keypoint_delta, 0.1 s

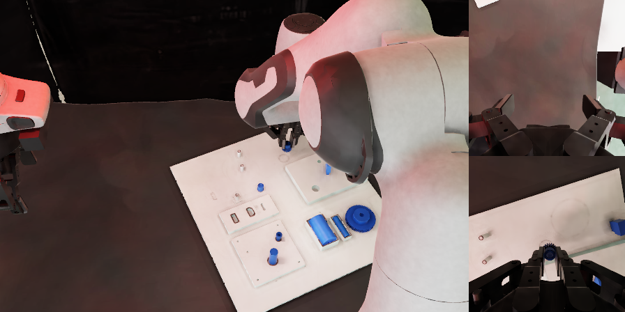R 117 893 701, 0 100 2, 99 0 14, 14. L -324 672 440, 3 100 -3, 9 -3 -100, 85. Camera 961, 0 81 59, 100 0 0

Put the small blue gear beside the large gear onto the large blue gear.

R534466457514499498487500491
